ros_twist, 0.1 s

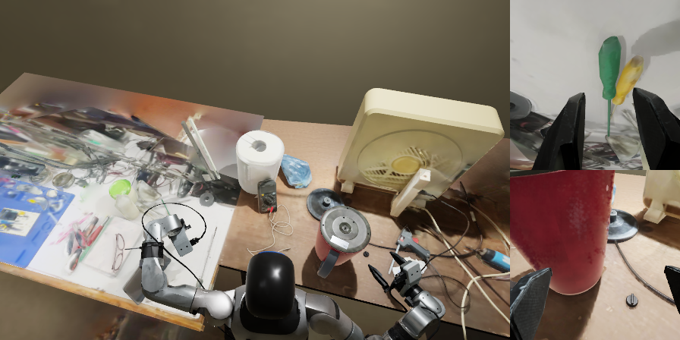R 159 -346 149, 82 50 -27, 50 -86 -6, 82. L 248 326 70, 26 12 -96, -54 84 -5, 31. Camera -141 33 1043, 57 3 -82, 6 -100 0

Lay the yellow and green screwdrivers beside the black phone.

right_twist: {linear: {x: 0.000, y: 0.000, z: 0.000}, angular: {x: 0.00, y: 0.00, z: 0.00}}
right_gripper: {position: 0.082}
left_twist: {linear: {x: 0.041, y: 0.029, z: 0.001}, angular: {x: 0.02, y: -0.17, z: 0.13}}
left_gripper: {position: 0.031}
